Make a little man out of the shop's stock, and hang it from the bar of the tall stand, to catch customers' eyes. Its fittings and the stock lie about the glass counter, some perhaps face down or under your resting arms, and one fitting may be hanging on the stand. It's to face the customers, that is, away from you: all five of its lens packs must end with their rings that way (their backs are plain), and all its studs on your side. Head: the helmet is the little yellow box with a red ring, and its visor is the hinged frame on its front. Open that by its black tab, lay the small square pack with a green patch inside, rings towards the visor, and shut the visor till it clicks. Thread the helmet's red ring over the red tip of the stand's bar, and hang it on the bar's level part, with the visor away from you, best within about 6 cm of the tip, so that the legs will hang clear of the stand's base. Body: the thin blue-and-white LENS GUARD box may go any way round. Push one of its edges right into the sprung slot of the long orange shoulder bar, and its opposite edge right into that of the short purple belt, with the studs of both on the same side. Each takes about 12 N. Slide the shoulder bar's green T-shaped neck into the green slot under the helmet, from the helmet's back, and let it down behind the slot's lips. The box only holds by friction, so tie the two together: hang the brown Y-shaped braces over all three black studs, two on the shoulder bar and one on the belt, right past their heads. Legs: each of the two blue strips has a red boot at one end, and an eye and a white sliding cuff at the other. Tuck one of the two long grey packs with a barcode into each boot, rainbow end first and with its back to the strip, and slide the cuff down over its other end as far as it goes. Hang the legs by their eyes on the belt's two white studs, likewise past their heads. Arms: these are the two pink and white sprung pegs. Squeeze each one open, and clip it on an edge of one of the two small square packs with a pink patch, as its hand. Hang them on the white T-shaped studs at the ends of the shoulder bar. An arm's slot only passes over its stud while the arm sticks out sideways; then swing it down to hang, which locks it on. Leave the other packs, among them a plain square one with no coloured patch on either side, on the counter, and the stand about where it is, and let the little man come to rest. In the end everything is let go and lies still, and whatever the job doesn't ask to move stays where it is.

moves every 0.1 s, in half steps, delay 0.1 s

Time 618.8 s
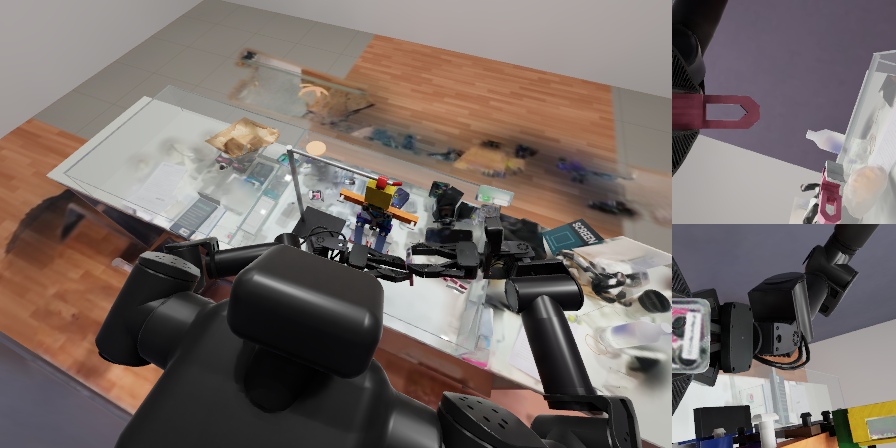C559 R546672321405528514522528593049e597643227 L551683316597502476523528593024e407664309

R501500498500500500516
R503500500500500500512
R503500500500500500505
R511498499
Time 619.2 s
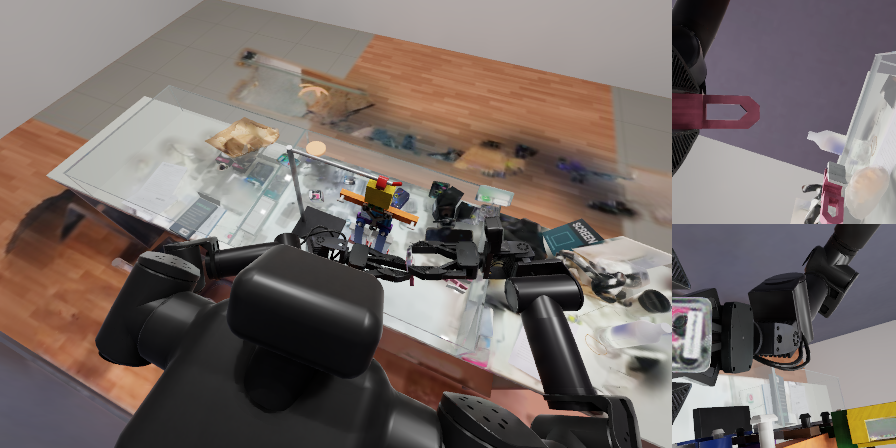C559 R546672321405528514521528594063e597643227 L551683316597502476523528593024e407664309

R520496498
R541490497
R556484494
R567512499496508482493
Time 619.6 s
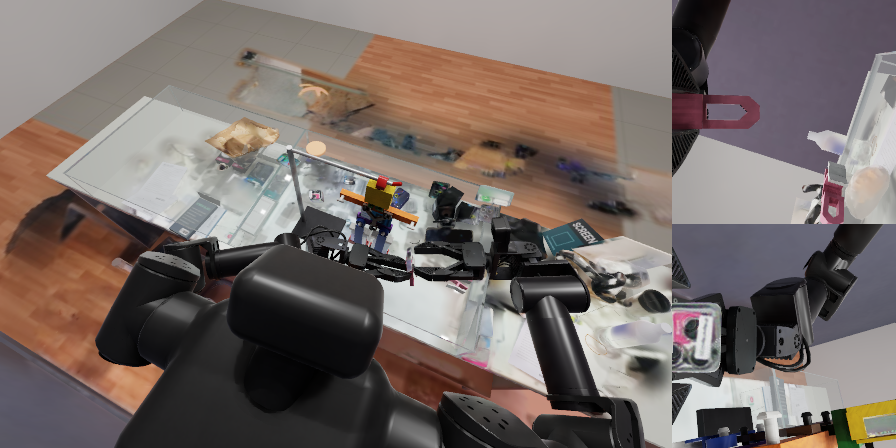C559 R552670319405527513521529594063e599641227 L551683316597502476523528593024e407664309

R572540503492512465493
R574564503487516449488 L480490509484490495490
R573580504484518439491 L457478519469480491490
R573582502484516436494 L429478522456470488490
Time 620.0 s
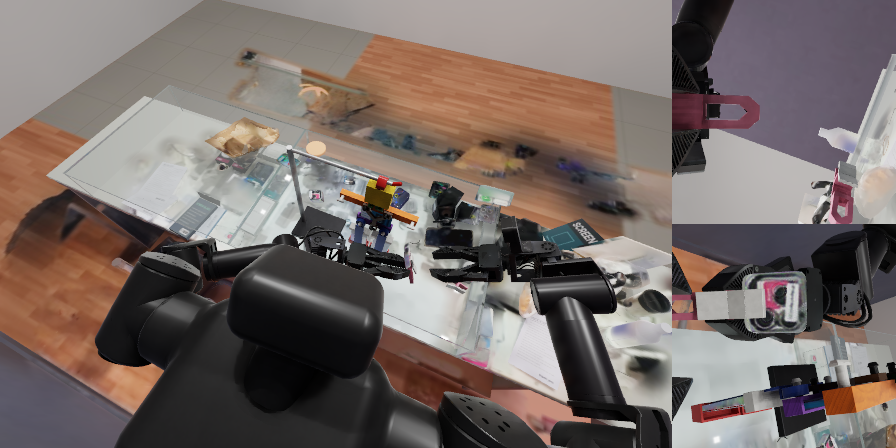C559 R568683320422560519541526587052e602636225 L547679319598495483517537591024e402663306

R572578499484514436500 L414472528446464485490
R572576496484514436500 L404476531442464487490
R572578496485514435500 L403476533442466487490
R564572497488510442500 L402476540443466488490
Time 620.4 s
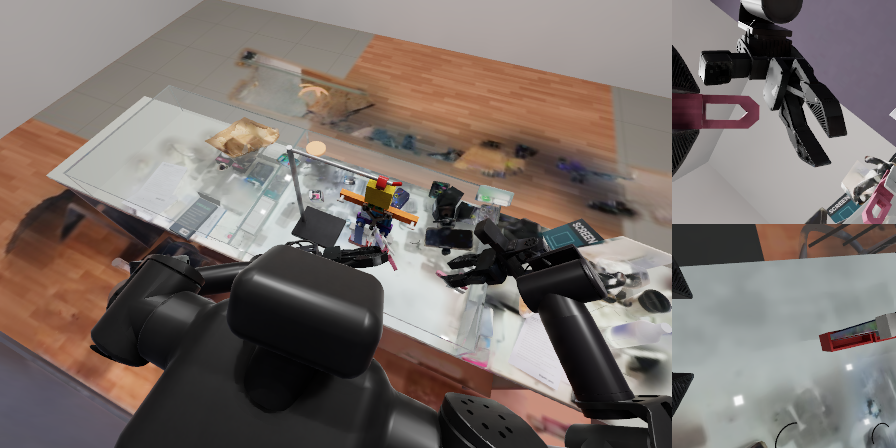C559 R585701320463591517561510579050e603632226 L529671328597482515502570572024e387660295

R551566497489508450500 L401476544443464488490
R526538500493504474500 L401474551444464486490
R500510500 L403476551443466488490
R504498501 L406474558443464488490
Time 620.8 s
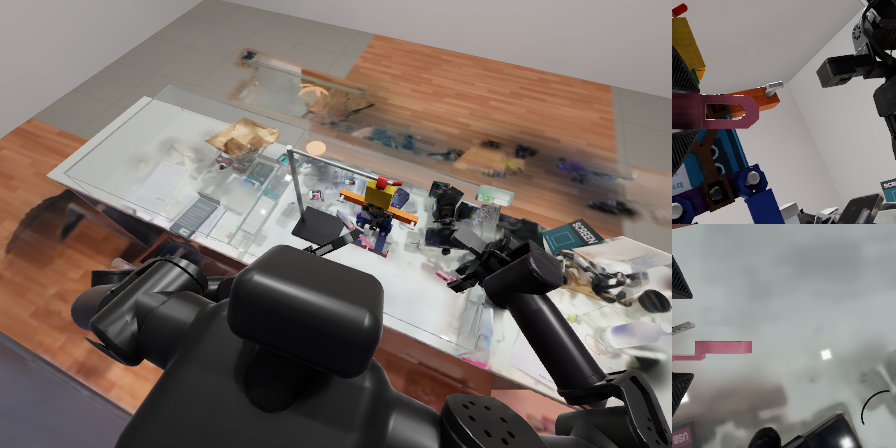C559 R591709320483598513564501577050e602634230 L509665341587486548495593536024e375651286

R504498498 L410472559446464488490e458452472
R504500498 L430476556453470488490e473468479
R504500498 L447478557462474490490
R504500498 L480484545481486495490
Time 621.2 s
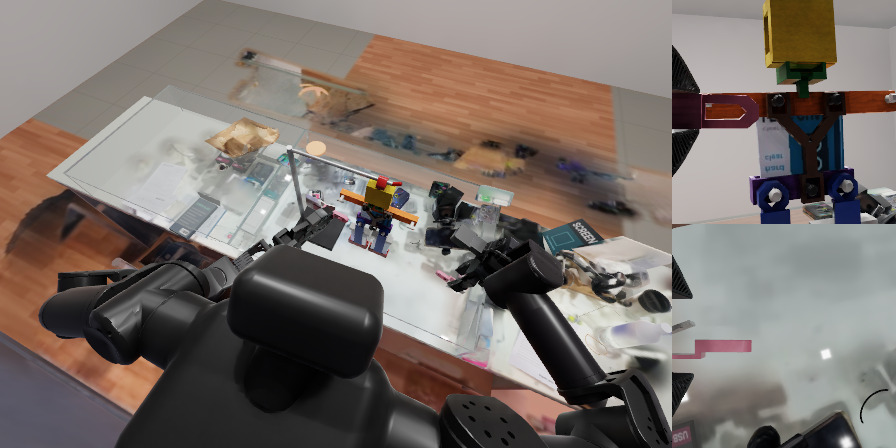C559 R591709320483598513564501577050e602634230 L493661355571501570499600500024e369645283

R504500498 L506490531
R504500498 L509496517
L504496508
hold
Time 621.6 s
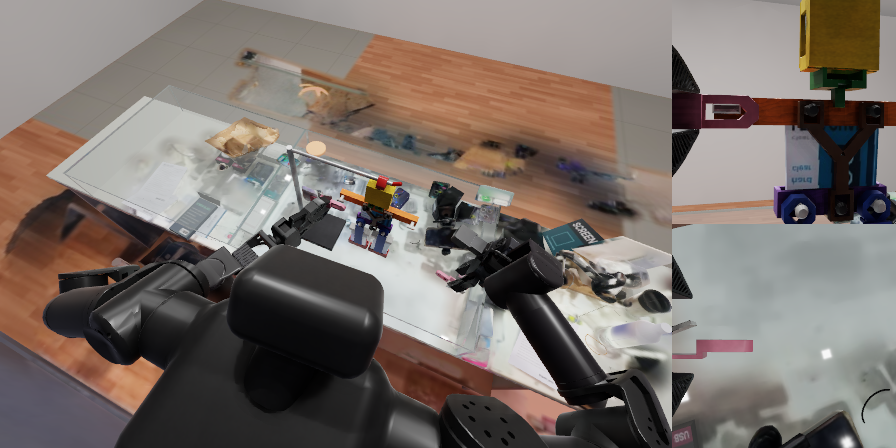C559 R591709320484598513564501577050e602634230 L494660359570501571500600498024e370646284

hold
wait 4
R499522504 L503498502500502500490
R497544508 L505498507501504498490
R491552505 L503494510
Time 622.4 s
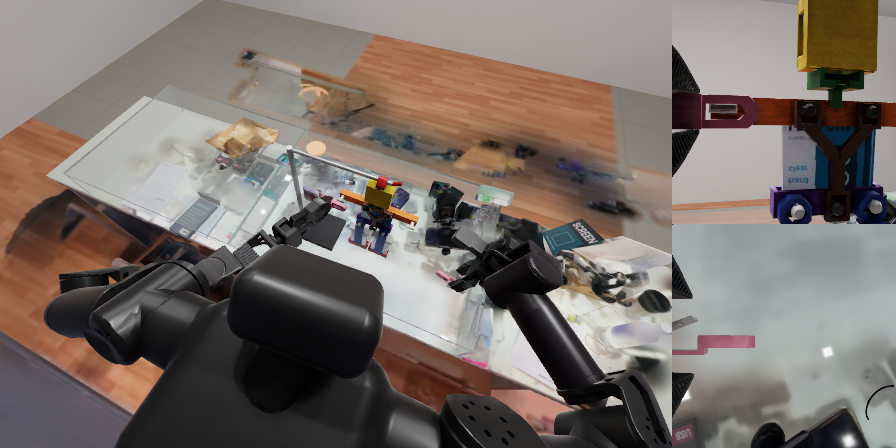C559 R592713321484598513564500576050e602635230 L495660359572501570501600498024e370646284

R489548504 L503494510504502498490
R493530502 L505496509
R494516501 L504498514
R499506502500502500460 L508496516
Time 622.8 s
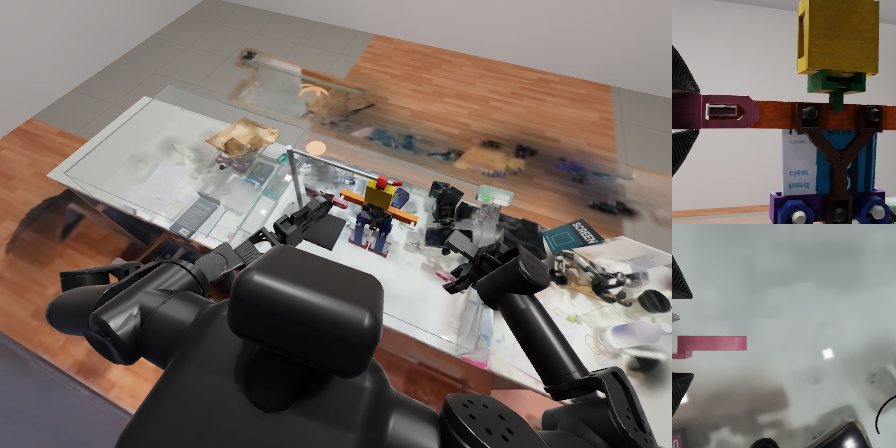C559 R591719321484598513564501576050e600638232 L496659361572499569501600499024e371647286

R496504502500500500460 L509498517
R496502502502500501461 L509498517
R496502502502500501478 L508498516
R496504499500500500481 L506498515
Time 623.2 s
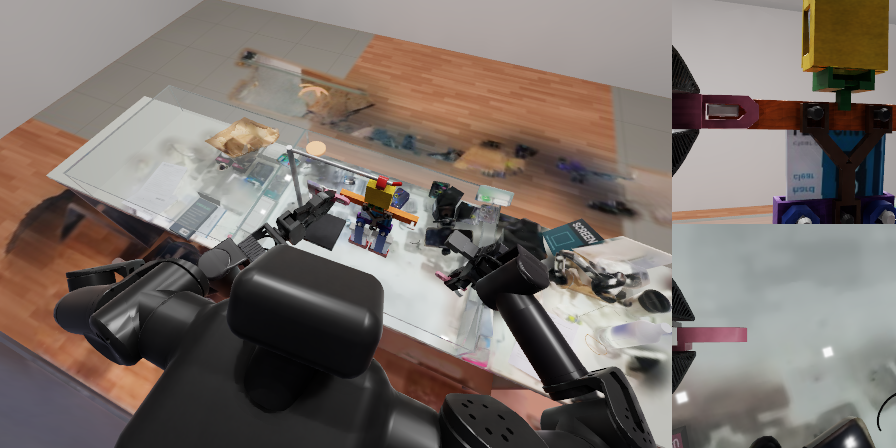C559 R591719321484598514565500576020e600639232 L497659364572499569501600499024e373649287

R496504499500500500481 L506498512
R496504499500498500481 L502498507
R496504499
R496504499
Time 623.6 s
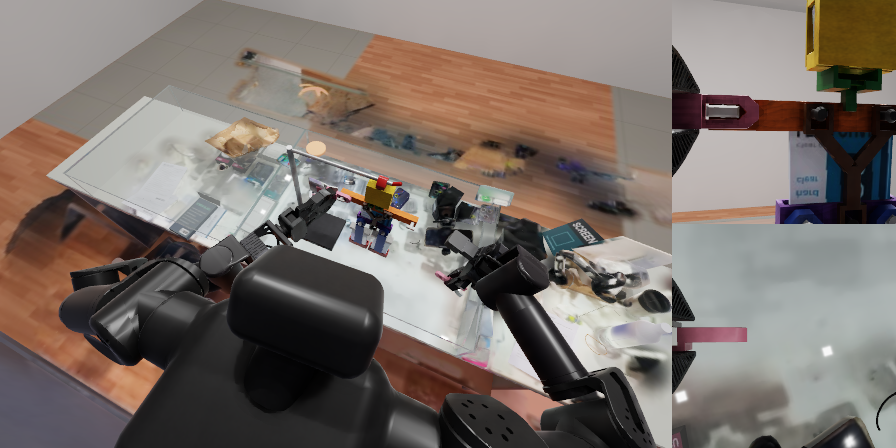C559 R591719321484598514565500576020e600639232 L498659366572499569501600499024e373650287

R497504498
R497504498
R498502499
R498502499
R497504498
R497504498
R498502499
R498502499 L498504499494502488490
R498504499 L497508500488504473490
R498504499 L496516502481502459490
R498502499 L496520502476500453490
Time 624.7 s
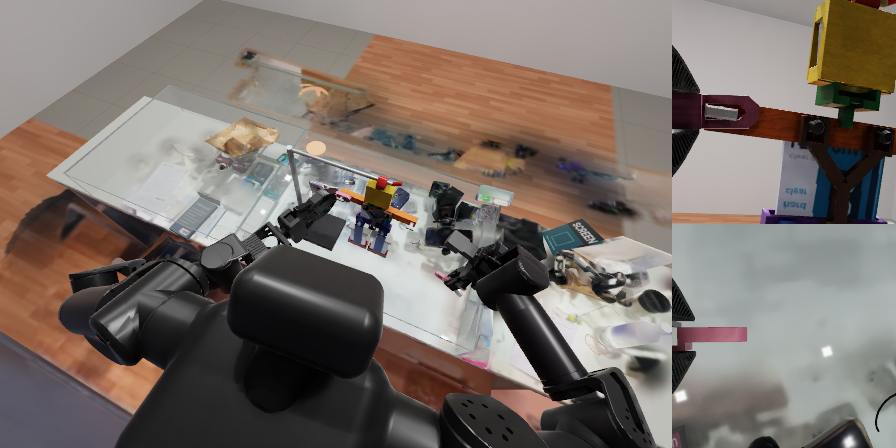C559 R591719321484598514565500576020e600639231 L498660366573491568520598491024e375651285

L500522500473498450490
R498502499 L502522501473498450490
R498502499 L507520498471498449490
R498502499 L508518499471498449490
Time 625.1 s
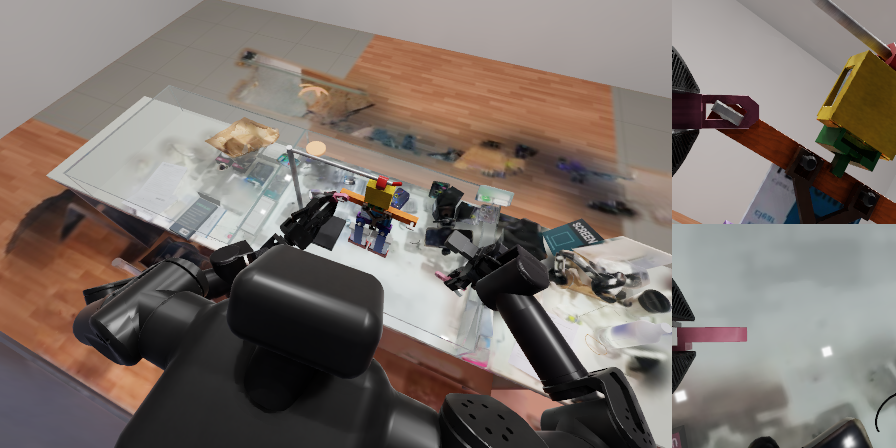C559 R591719321484598514565500576020e600639231 L498664365567478571554580474024e381659280

R498502499 L511516496473500448490
L514518496474500449490e560546466
L517516495474498449490e567546464
L515514494471498446490
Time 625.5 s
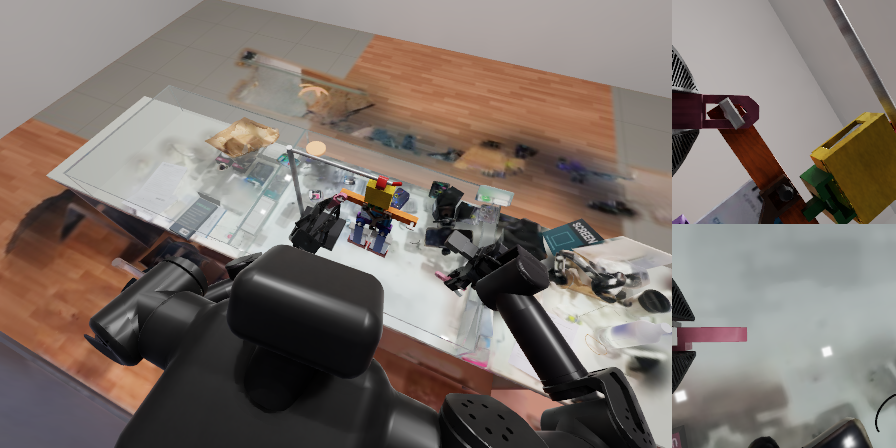C559 R591719321484598514565500576020e600639231 L500667364556469576579547461024e392667274

L519510492471500449490
L522510492473500450490
L519506492478500457490
L518504494482500465490e553520478
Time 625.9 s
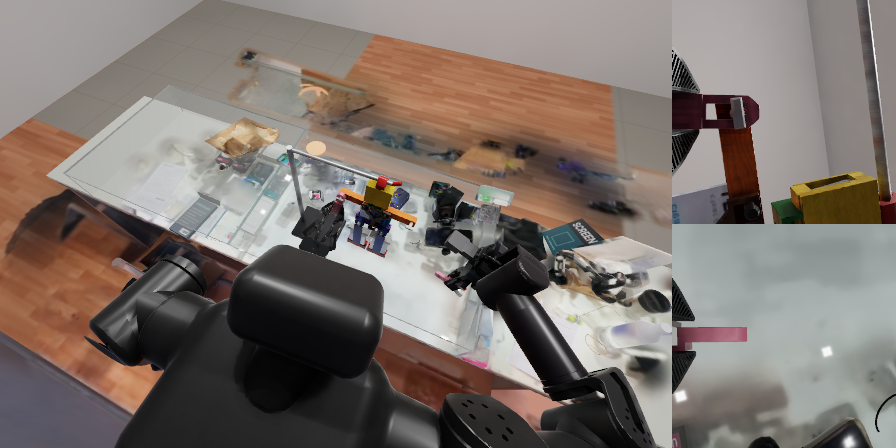C559 R591719321484598514565500576020e600639231 L503668363545466583589509455024e403673270

L511502496489500481514e531510486
L505502497497500495513
L502500497500500500511
L504500498
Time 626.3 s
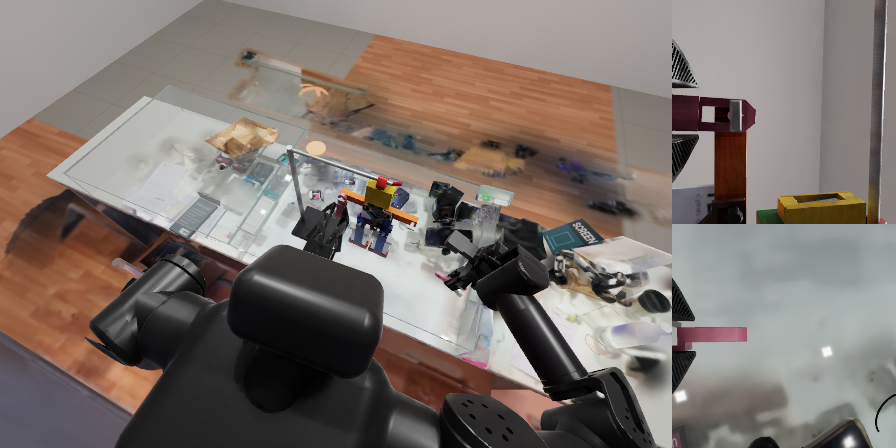C559 R591719321484598514565500576020e600639231 L503669363542466584590500456034e407675268

L504500498
L504500498
L504500498
L504500498
L504500498
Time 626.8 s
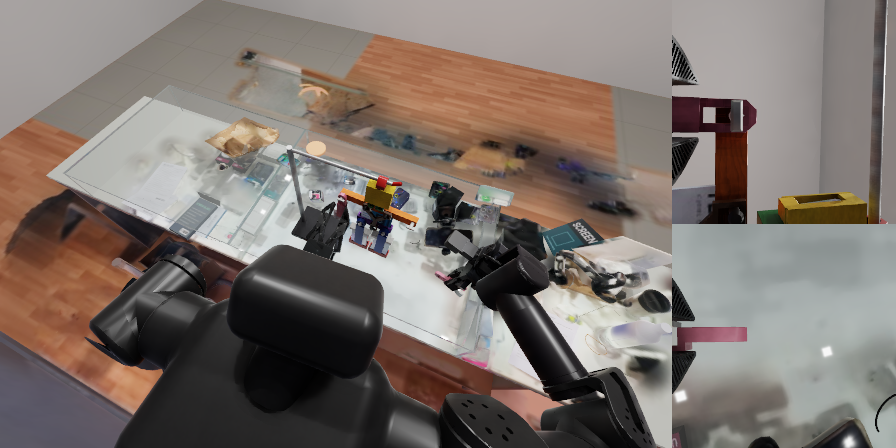C559 R591719321484598514565500576020e600638231 L504669362542466584590500456035e407675268

L504500498
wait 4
R498486499 L496504489
R498470499 L492508481
R489450504510504510490 L481518462
R481438508521506519490 L473524448
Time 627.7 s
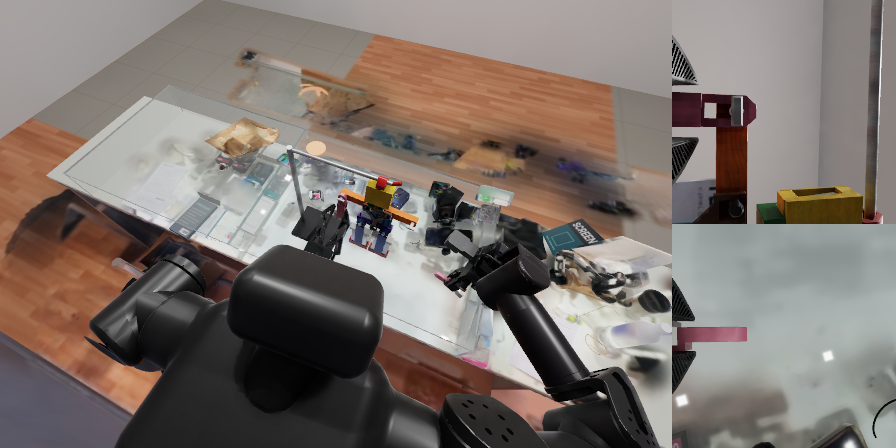C559 R588715321480597515565502576020e600637228 L502669359542465584590500456035e403673267

R462448503534508535490 L441540466493518512533
R439460500542510546490 L412550492487536523533
R420470488538512548490 L386550514490548533525
R403470487537510547490 L383552522490554538509
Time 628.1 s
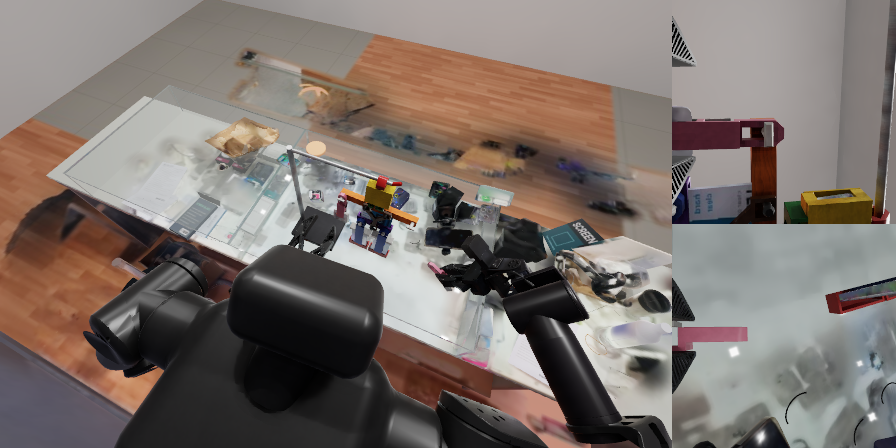C559 R575705323455578542569501572020e599637213 L488678356563478574577505436066e386661272

R391470490530508542490 L384554540494554543500e389370598
R386474489524506537490 L391560551492554545500e431384593
R393474494521504532490 L401560570493550548500
R410476495516504525490 L413560587496548550500
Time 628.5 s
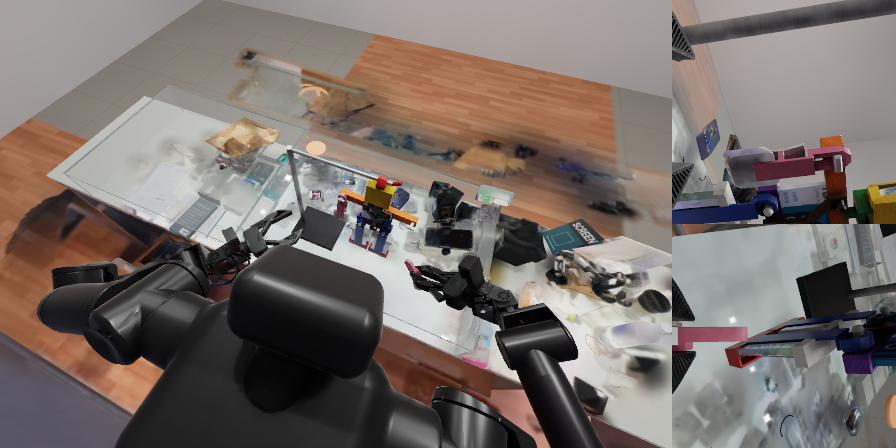C559 R552698321438553558571506570020e594641201 L466691364590507543542516411068e369641290

R453484498510502513490 L439550610496542550500
R487492500e488512493 L460544627496534550500
R505496504 L499524637495526552500
R502496504 L531516642493518553500
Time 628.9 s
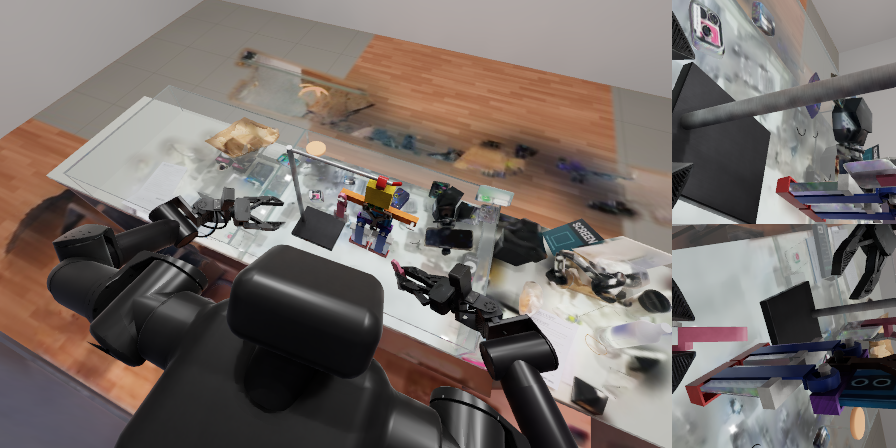C559 R546697321436547561571508569020e590645198 L456708383587547514506517402068e375638307

R503496502 L572498628492512552500
R503496502 L603488618486506553500e629520610
R503496502 L612476587485504542500e638508602
R503496502 L615468568486500530500
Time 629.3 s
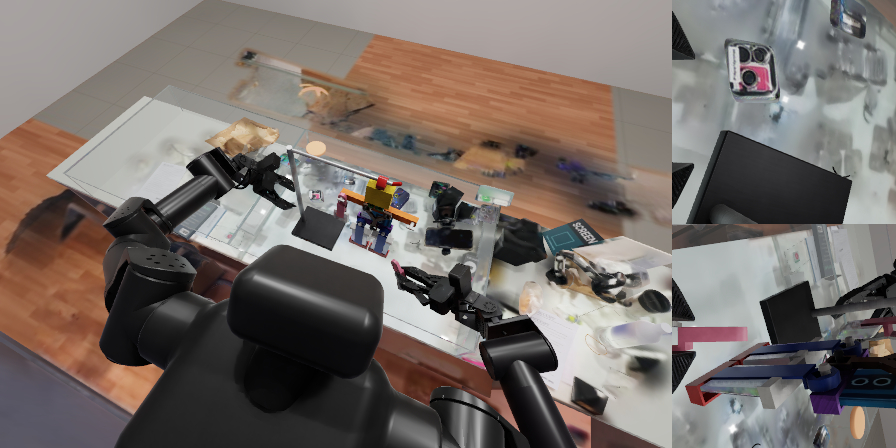C559 R546697321436547561572508569020e590645198 L469713403561579500496503400068e394641324

R503496502 L565478537494500518500
R502496504 L536476519
L501496506
hold
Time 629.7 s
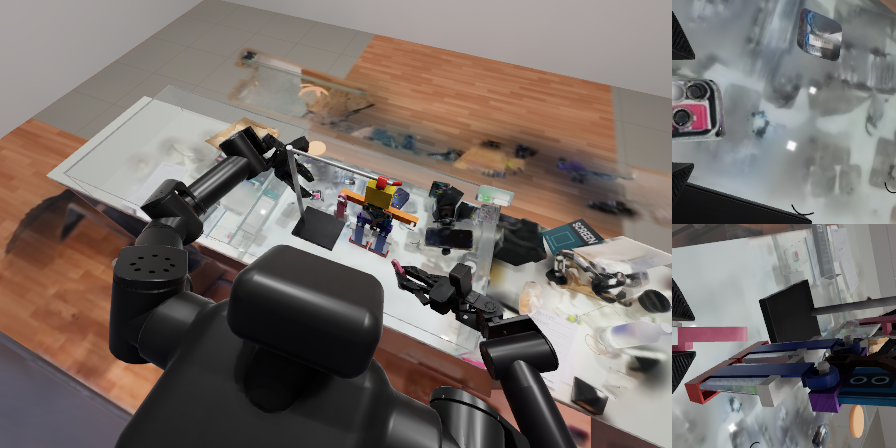C559 R546697321436547561572508569020e590645198 L478710408555584498496500400068e407640333

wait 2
L507514501
L514526501
L522536497
L526538500
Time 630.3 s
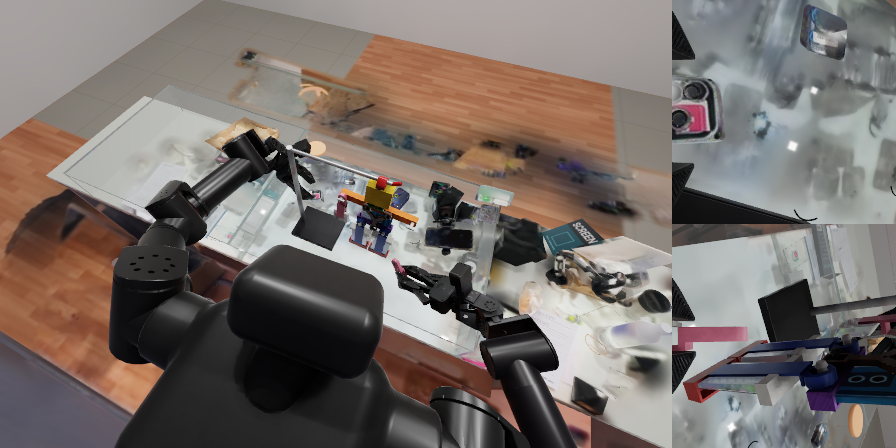C559 R546696322436547561572507569020e590645198 L480715408555584498496500400068e410641333

L521532499
L518522499
L510510500
L507504501
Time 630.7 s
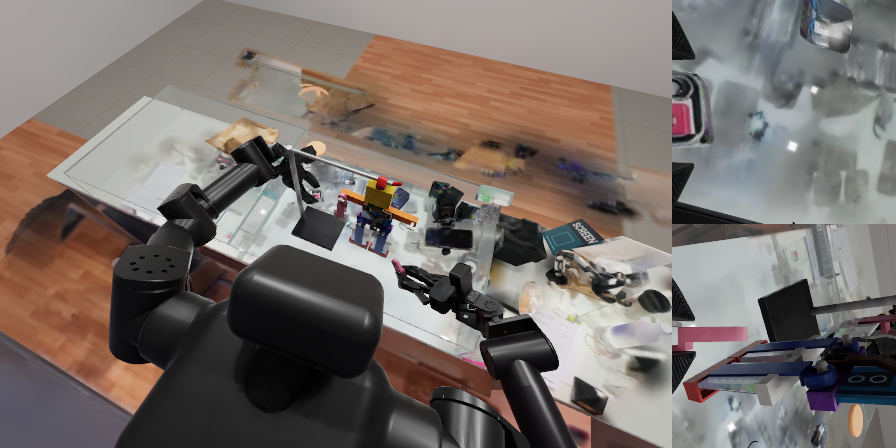C559 R546696322436547561572507569020e590645198 L483720408555584498496500400068e414643333

L503502502500502500493
L502500501500502500493
L502498501501500498486
L500498500501500498486
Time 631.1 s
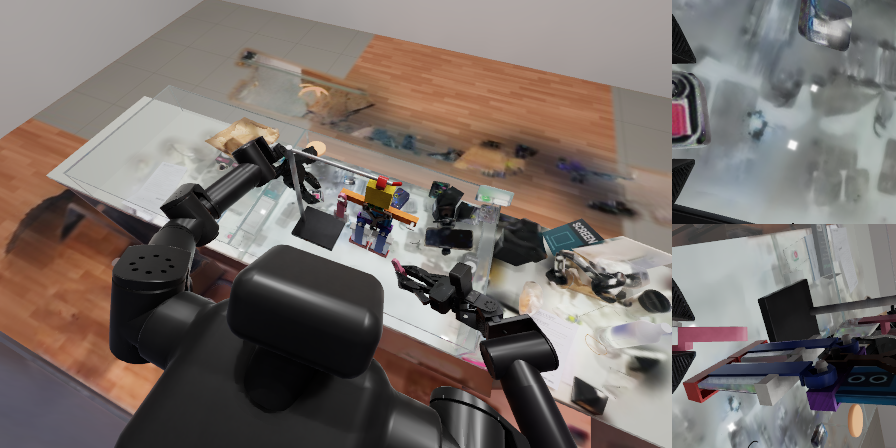C559 R546696322436547561572507569020e590645198 L484721408555584497495500400060e415643333

L500498500500500500486
L499498502500500500486
L499498502500500500486
L500498500500500500493
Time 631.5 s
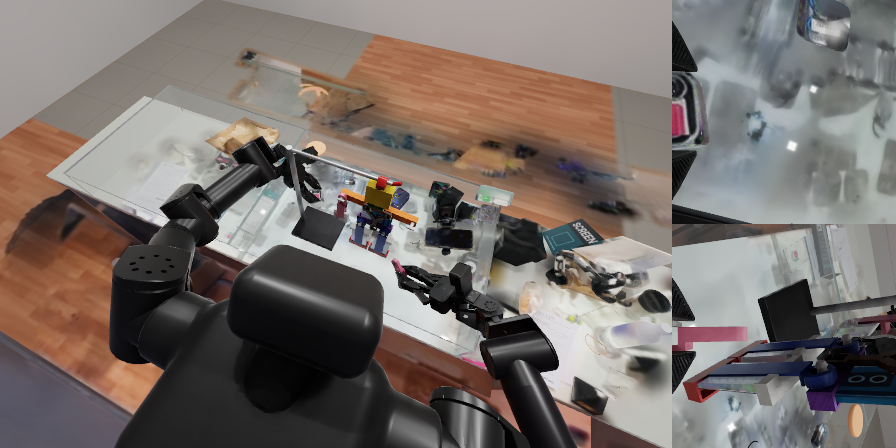C559 R546696322436547561572507569020e590645198 L484721408555584497495500400053e415643333

L500498500500500500493
L500498500500500500493
R467482512507506508490 L500482500
R436464526515514517490 L500464500
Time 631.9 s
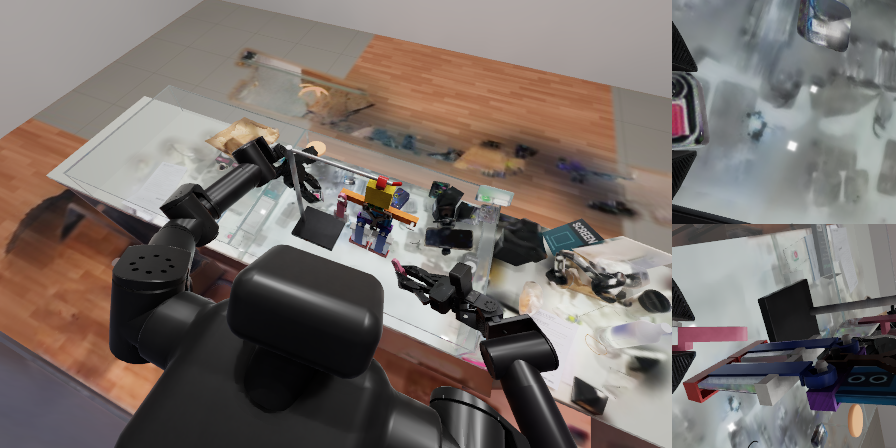C559 R545695323437545563573507568020e587648198 L484720408554584497496500400053e412643333

R407452533520518523490 L474446494503496487490
R399448537521518525490 L450438489504494475490
R393442538520518523490 L399460473503488464490
R395442539519518525490e409566502 L381474457503484451490
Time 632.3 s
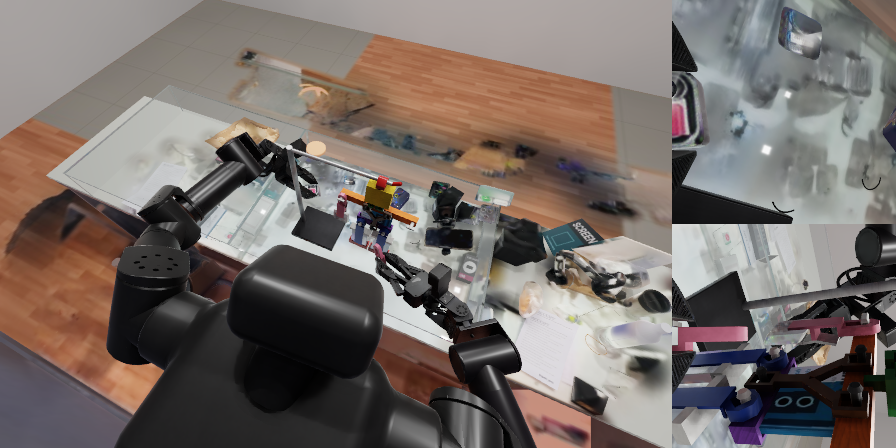C559 R526685331442525577581509558020e576658197 L478706405570571501499503400053e399643326

R393438538519518525490e398564506 L365490439500480452490
R398436539519520525490 L374492423500480452490
R397432536520518523490 L401490403500480449490e424520381
R397434536518518522490 L421490387500480449490e445530372
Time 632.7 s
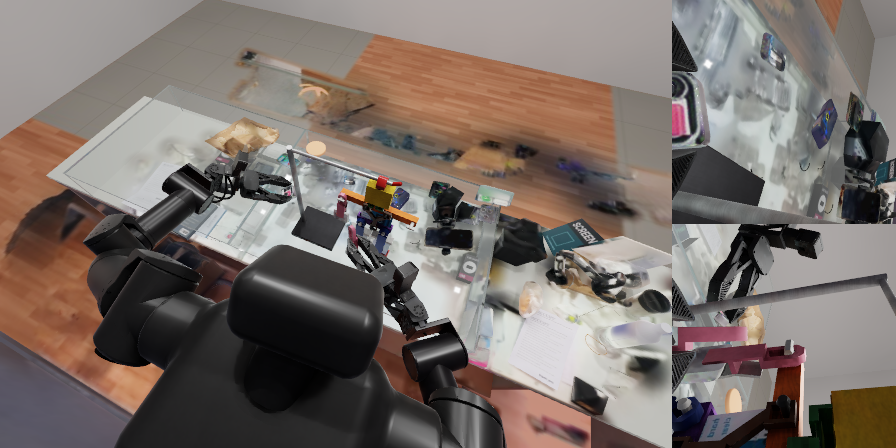C559 R506672340451505587587515548020e557669199 L456698393592537515514505401053e380645306

R412444530515516520490 L467490371498480448490
R427450524512514517490 L499492369499480450490
R462476513505508509490 L538490375500482454490
R485492503 L561490385501482457490
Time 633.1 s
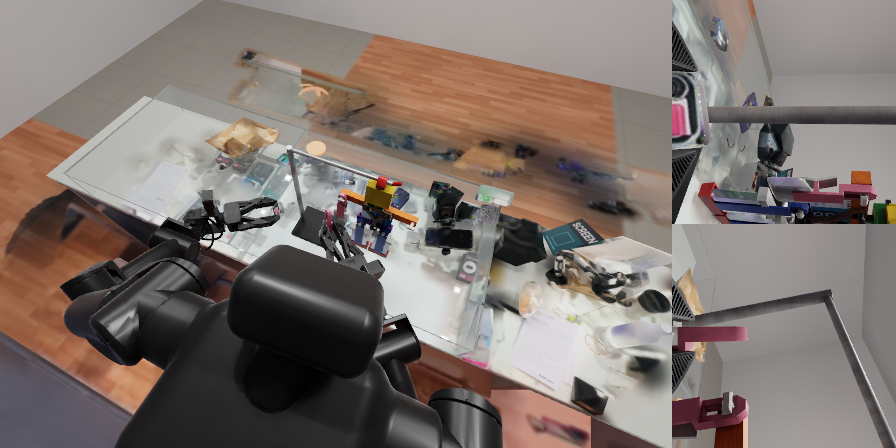C559 R492662345460492591589520541020e544674203 L455693370596502529529500404053e377653283

Re524500509 L581488395503486461490e558564395
Re528500510 L590490406500486464490e577566403
L596484421502484466490
L601486422503486467490
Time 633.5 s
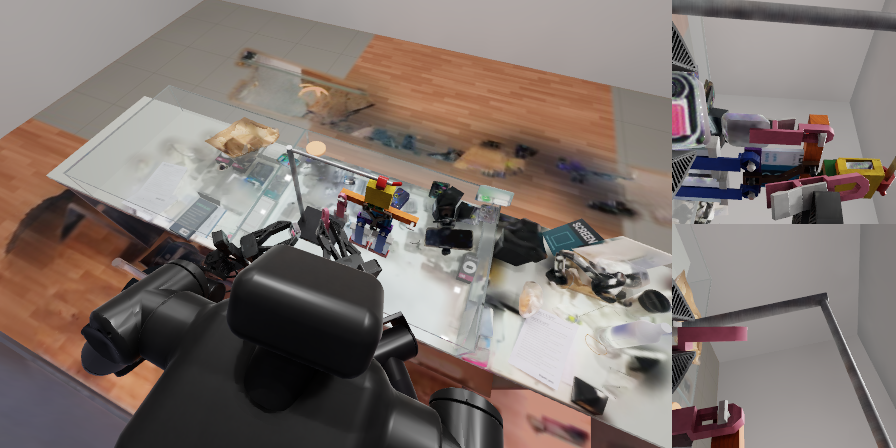C559 R492662345460492591589520541020e546674204 L473691350590478538537494407053e389664264

L595482435502490471490
Re518498506 L588476447503490474490
Re519498508 L550462476502494484490
L520454501499498494490
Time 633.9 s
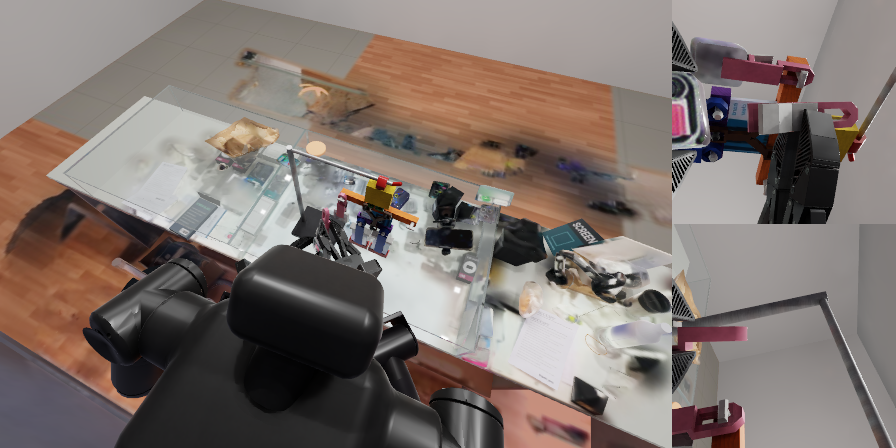C559 R492662345460493591589520540020e547674205 L490687339582463543541489410053e402671255

L499466507
L496488499
hold
hold
